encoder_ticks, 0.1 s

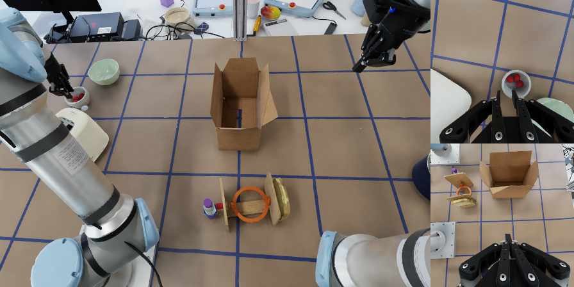R joints 75 -94 98 -91 -75 -104, 486 -301 312, 1 26 -97, 100 -3 0, 0. L joints -54 -119 -90 -58 92 -65, 603 663 99, 0 6 -100, 98 20 1, 30. Camera 1 -2 775, 49 10 -87, 6 -100 -8
2897,976,3166,1010,1193,859,0,1434,690,1022,1388,3098,1307,30

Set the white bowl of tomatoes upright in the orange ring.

2897,976,3166,1010,1193,859,0,1444,691,1018,1387,3086,1322,30
